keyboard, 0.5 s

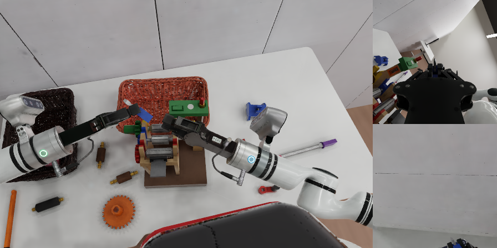R -33 456 231, -91 -18 37, -14 98 13, 26. L -102 427 244, 90 -5 42, 15 -89 -43, 9. Camera 792, 0 89 45, 100 0 0

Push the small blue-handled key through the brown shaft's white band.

R> d1 r3 s8 i17 q2 L> x9
